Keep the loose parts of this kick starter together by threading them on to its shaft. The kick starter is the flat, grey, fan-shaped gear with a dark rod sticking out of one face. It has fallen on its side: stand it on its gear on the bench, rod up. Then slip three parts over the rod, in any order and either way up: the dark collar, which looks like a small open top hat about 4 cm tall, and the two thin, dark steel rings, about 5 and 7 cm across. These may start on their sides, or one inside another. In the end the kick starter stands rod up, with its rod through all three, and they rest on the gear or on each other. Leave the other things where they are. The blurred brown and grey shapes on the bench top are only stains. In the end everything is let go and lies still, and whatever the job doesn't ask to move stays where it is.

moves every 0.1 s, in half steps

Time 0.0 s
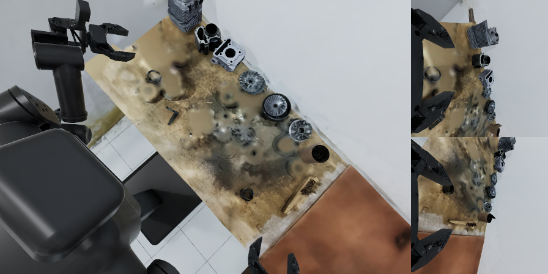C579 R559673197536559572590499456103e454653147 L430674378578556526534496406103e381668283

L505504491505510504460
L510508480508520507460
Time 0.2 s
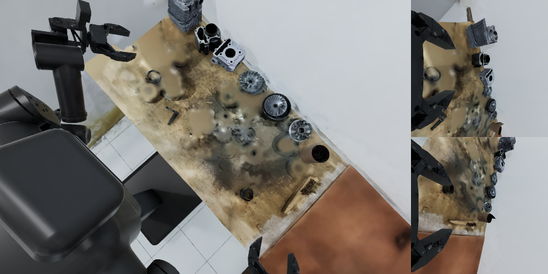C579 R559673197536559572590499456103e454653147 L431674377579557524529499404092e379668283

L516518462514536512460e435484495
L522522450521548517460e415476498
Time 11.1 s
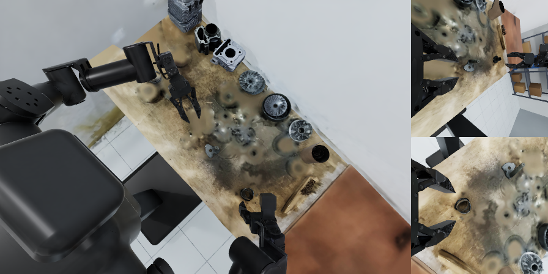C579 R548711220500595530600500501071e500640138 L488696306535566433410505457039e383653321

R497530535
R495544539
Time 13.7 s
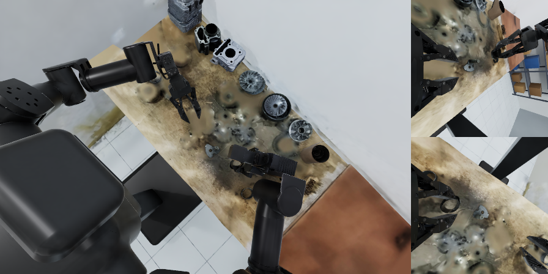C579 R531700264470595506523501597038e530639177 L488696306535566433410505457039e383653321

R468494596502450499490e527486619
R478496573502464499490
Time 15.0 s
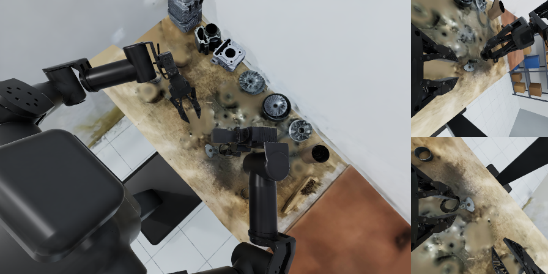C579 R517701278469595501501499600038e532638192 L488696306535566433410505457039e383653321

R442534494e504496495
R477546493
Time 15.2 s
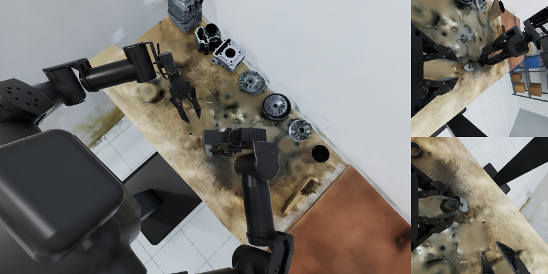C579 R512704277469595501500499600038e532638192 L488696306535566433410505457039e383653321

R494552495
R492556496
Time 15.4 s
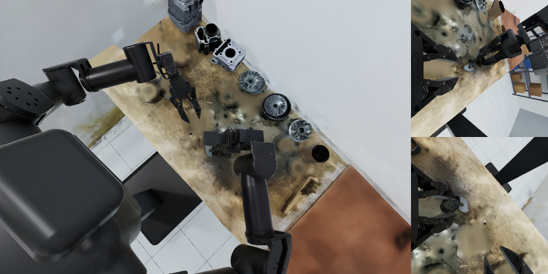C579 R511709277470595501500499600038e531639192 L488696306535566433410505457039e383653321

R492556496
R492554496
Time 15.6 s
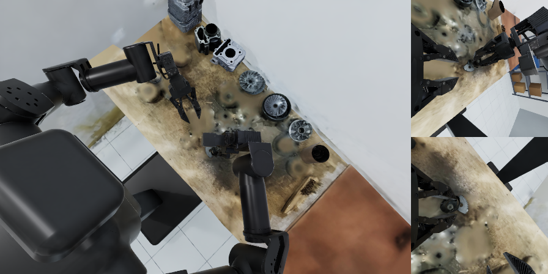C579 R511715277470595501500499600038e530640193 L488696306535566433410505457039e383653321

R494544499
R496534501
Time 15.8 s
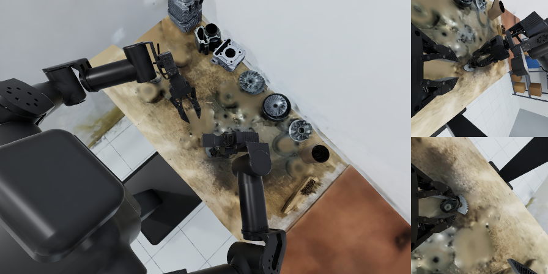C579 R511719277469595500500500600038e530641193 L488696306535566433410505457039e383653321

R497516500
R496506498
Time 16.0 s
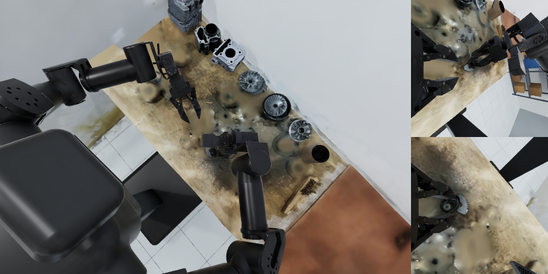C579 R511720277469595500500500600038e529642194 L488696306535566433410505457039e383653321

hold
hold
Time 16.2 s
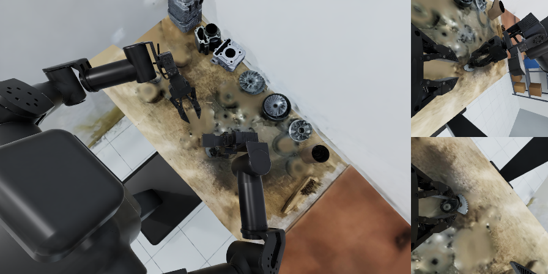C579 R511720277469595500500500600038e529642194 L488696306535566433410505457039e383653321

R499502498500498500516
R499500498500498500516
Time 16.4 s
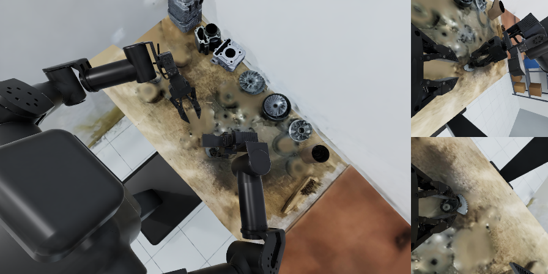C579 R510720277469595500499500600043e529642194 L488696306535566433410505457039e383653321

R503478500500500500513
R506456501500500500506
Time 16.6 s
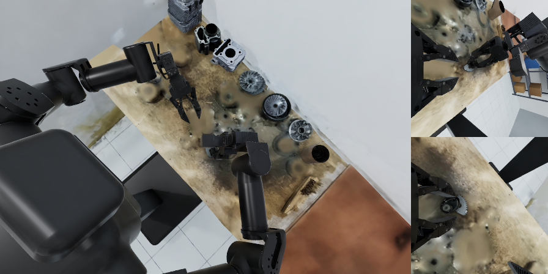C579 R510718277469595499499500600052e530641193 L488696306535566433410505457039e383653321

R511430501
R513418500502502499500
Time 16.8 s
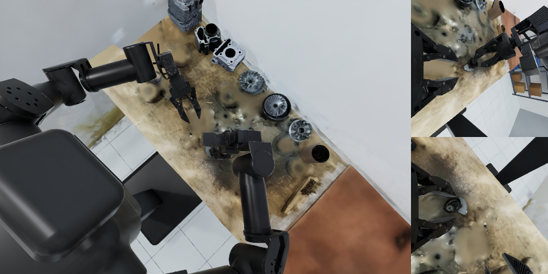C579 R511711276469595499499501600053e531639192 L488696306535566433410505457039e383653321

R526430482501514494500
R537448463497524492500
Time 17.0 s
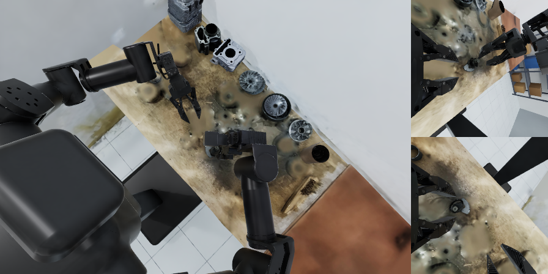C579 R514704274471596501506501600053e533637188 L488696306535566433410505457039e383653321

R551478429493540491530e517466421
R561496412493550488530e511462403
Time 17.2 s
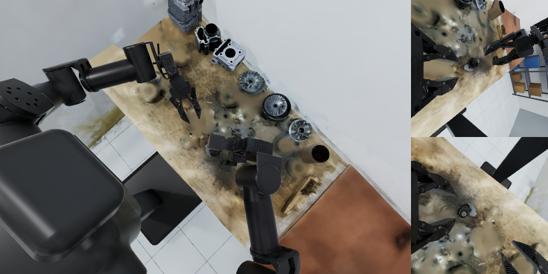C579 R520702267475597503523502597067e534633180 L488696306535566433410505457039e383653321

R568508391489556486522
R566512390489558486508
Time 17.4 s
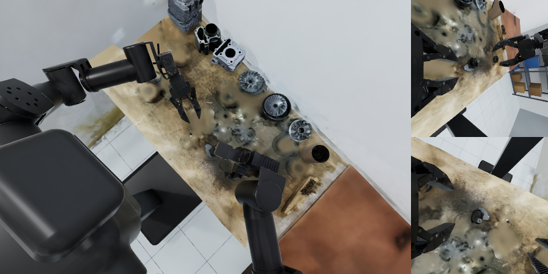C579 R527703257481598504543504590082e534630170 L488696306535566433410505457039e383653321

R568512389489560486500
R568512389489560486500
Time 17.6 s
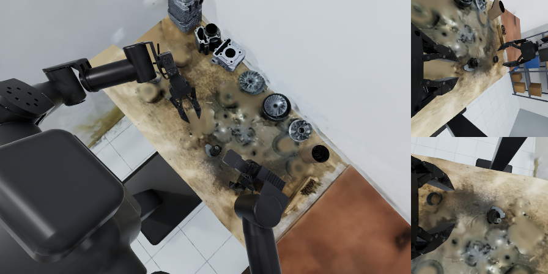C579 R533704248486599505558504581082e533627163 L488696306535566433410505457039e383653321

R565518391489558486500
R564524394489556486500
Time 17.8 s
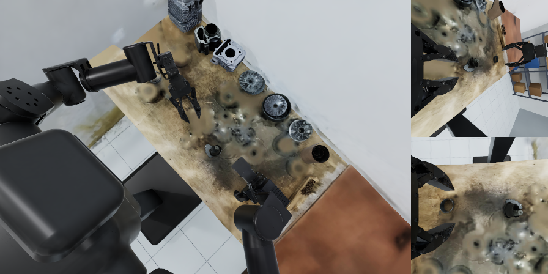C579 R542706235494600503578503562082e531623156 L488696306535566433410505457039e383653321

R554532410491548489500
R543536426493540491500e478506472
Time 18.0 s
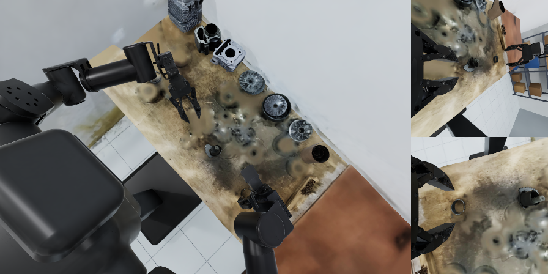C579 R548709227499600501587500549082e530622152 L488696306535566433410505457039e383653321

R524540453495524496500e481520485
R506544478497510500500
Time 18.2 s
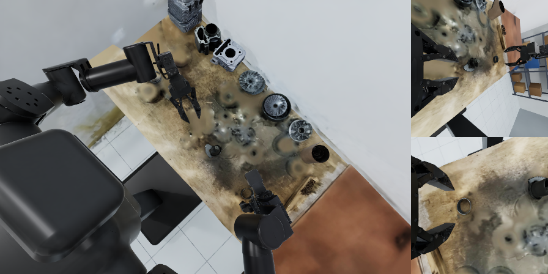C579 R550713223501600499591500542082e528624151 L488696306535566433410505457039e383653321

R499526493
R498510497
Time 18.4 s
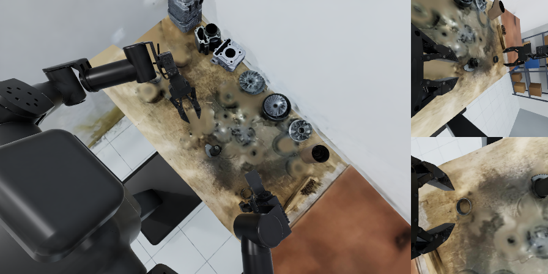C579 R550715223501600499591500542082e527625151 L488696306535566433410505457039e383653321

hold
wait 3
R493518513
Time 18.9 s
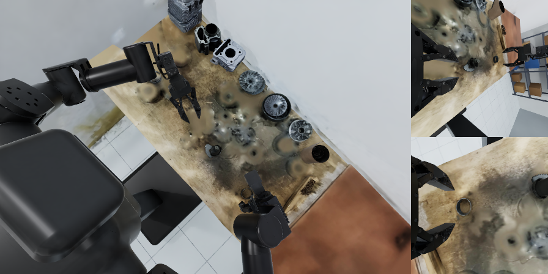C579 R550716223501600499591500542082e527626152 L488696306535566433410505457039e383653321

R484534525
R484548522
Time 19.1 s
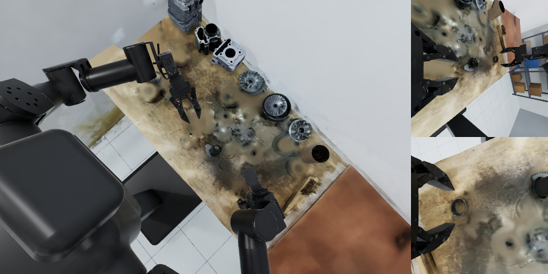C579 R548720225501600499591500542082e527629154 L488696306535566433410505457039e383653321

R494554515
R499542506
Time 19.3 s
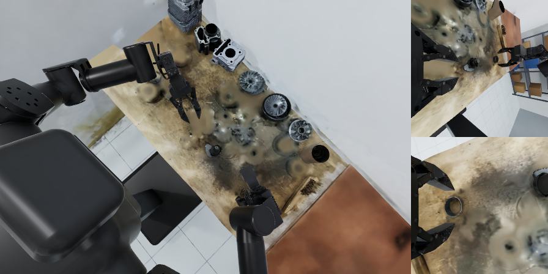C579 R548725227501600499591500542082e526632156 L488696306535566433410505457039e383653321

R500530503
R503514500500500500460
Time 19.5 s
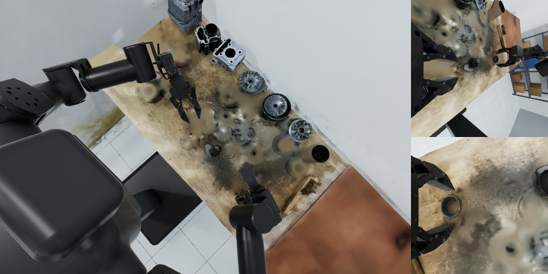C579 R548728227501600499591500542079e525633156 L488696306535566433410505457039e383653321

R500506500501500502460
R500502500500500500460
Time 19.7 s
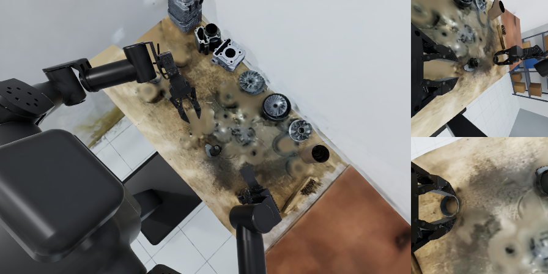C579 R548728227500600500591500542056e525634156 L488696306535566433410505457039e383653321

R502500499500500500476
R500500500500500500479
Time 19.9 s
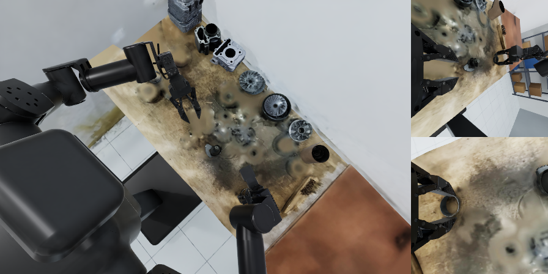C579 R548728227500600500591500542055e525634156 L488696306535566433410505457039e383653321

R500500500500500500479
R502500499500500500479
hold
R500480500
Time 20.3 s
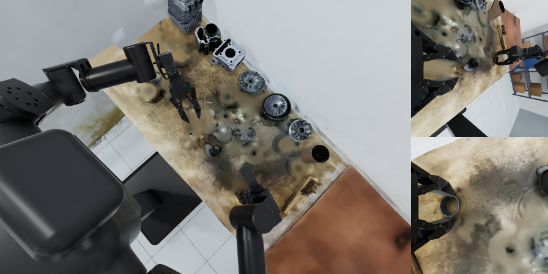C579 R548728227500600499591500542055e525633156 L488696306535566433410505457039e383653321

R500460500
R490432520502494499490
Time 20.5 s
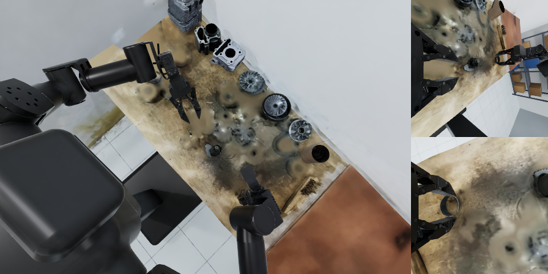C579 R547723227500600499591501542055e526631156 L488696306535566433410505457039e383653321

R483416536502488499490
R463422567502474499490
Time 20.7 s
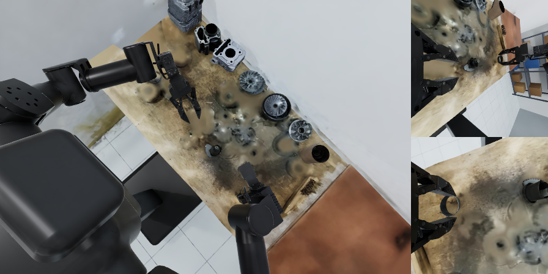C579 R545715231500600499588501547055e529630158 L488696306535566433410505457039e383653321

R451436587502466499490
R435454602503462500490
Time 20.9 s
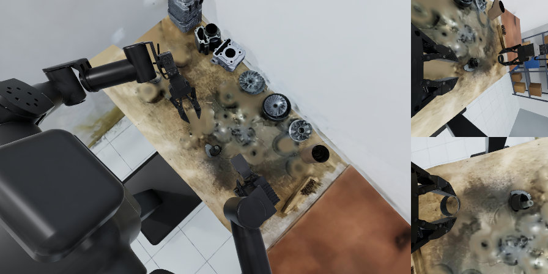C579 R539709239500600499582501558055e531630163 L488696306535566433410505457039e383653321

R436466606503462500490
R431478607503464500490
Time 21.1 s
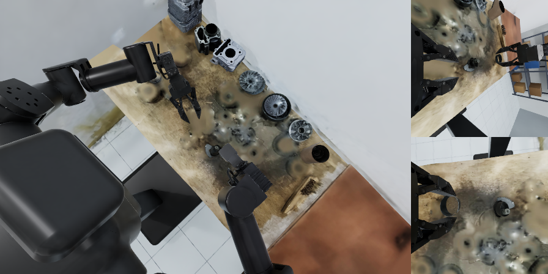C579 R532707250500600499574501568055e533632172 L488696306535566433410505457039e383653321

R434482607502466499490
R436490600502472499490
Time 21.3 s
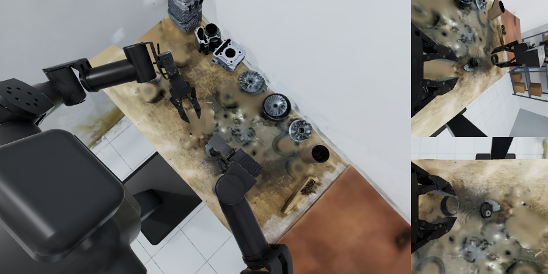C579 R527706257500600499567501574055e534634180 L488696306535566433410505457039e383653321

R441494594502478499490
R456498567500486500490
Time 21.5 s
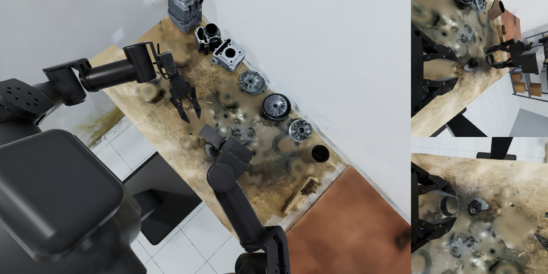C579 R519705268500600500560500580055e534636191 L488696306535566433410505457039e383653321

R471500548500490500490
R488500524e506488531
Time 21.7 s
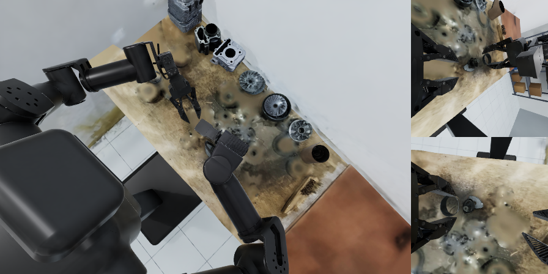C579 R517705272500600500559501581055e533636195 L488696306535566433410505457039e383653321

R496498508e509486515
R505494504
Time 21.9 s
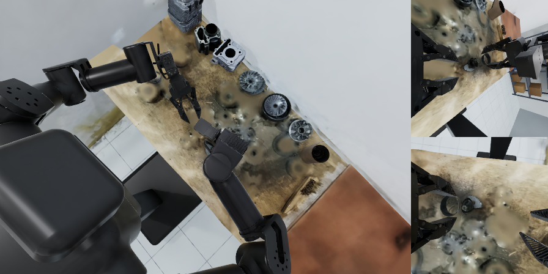C579 R517705273500600500558501582055e534635196 L488696306535566433410505457039e383653321

hold
hold
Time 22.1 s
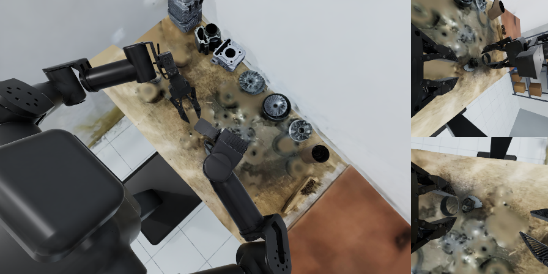C579 R517705273500600500558500582055e534635197 L488696306535566433410505457039e383653321

hold
R479506512
R459512522
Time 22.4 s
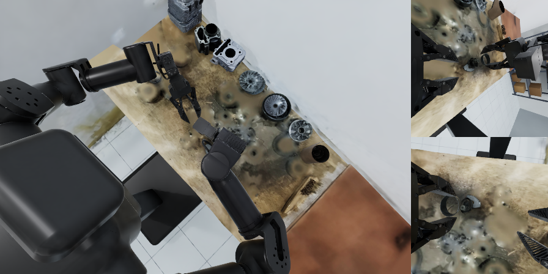C579 R515706274500600500558500581055e533635198 L488696306535566433410505457039e383653321

R459530522
R472544517
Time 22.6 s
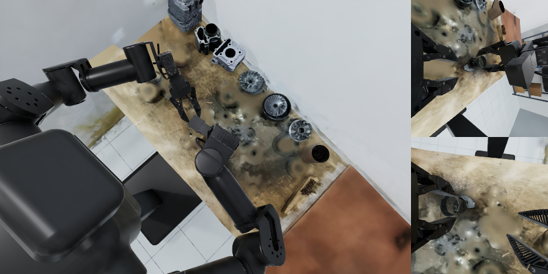C579 R512708276500600500558500582055e532637201 L488696306535566433410505457039e383653321

R487546505e487514513
R493538501e491510505
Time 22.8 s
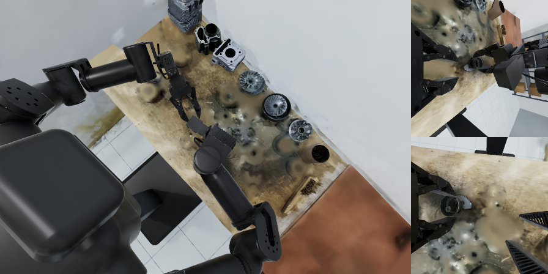C579 R510714277500600500558500582055e530639202 L488696306535566433410505457039e383653321

R502526499
R500524500
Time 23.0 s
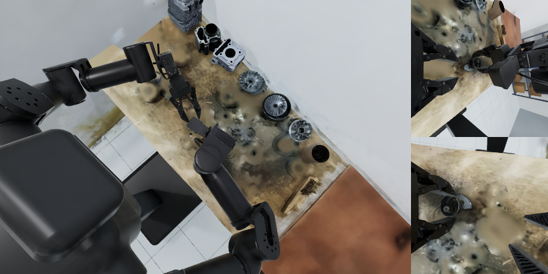C579 R510716277500600500558500582055e530640202 L488696306535566433410505457039e383653321

R498522501
R497522500
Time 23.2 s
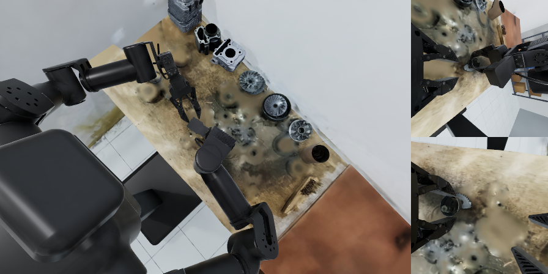C579 R510718277500600500558500582055e529641202 L488696306535566433410505457039e383653321

R493526501
R490532500
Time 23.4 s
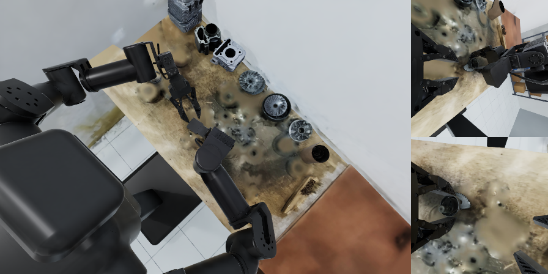C579 R510721277500600500558500582055e528642202 L488696306535566433410505457039e383653321

R490534500
R493532501
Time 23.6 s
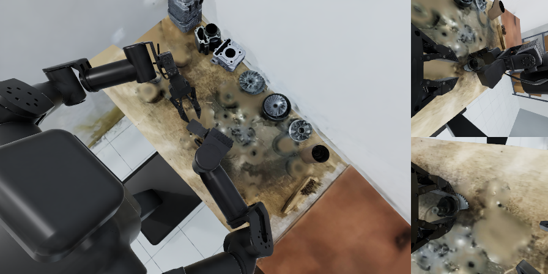C579 R509724277500600500557500582055e527643202 L488696306535566433410505457039e383653321

R497518502
R497506500
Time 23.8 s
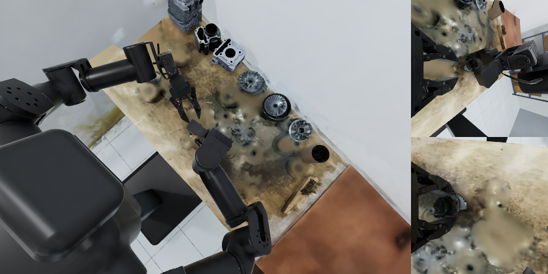C579 R509726277500600499558500582055e526644202 L488696306535566433410505457039e383653321

hold
hold
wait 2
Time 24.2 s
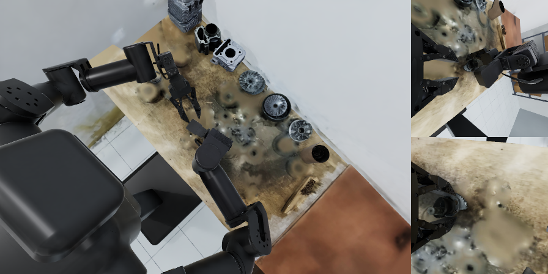C579 R509726277500600499558500582055e526644202 L488696306535566433410505457039e383652321

R498498501500500500516 L486502518506504501540
R501498502500500500516 L473506534512508503540
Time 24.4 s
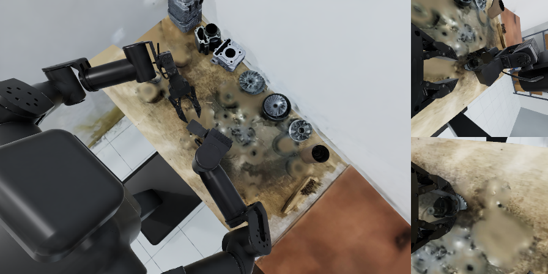C579 R509726277500600499558500582060e526644202 L487696307533567434409506460056e383652322

R501476502500500500513 L452512568524514504540
R501454502500500500506 L436514590531520504537
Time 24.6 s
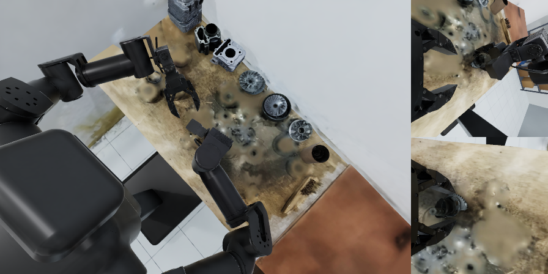C579 R508723277499600499558501582069e527643202 L481697314528573438406508467082e381649324

R502422503 L424518610538522506525
R504400502 L417518618539524508515
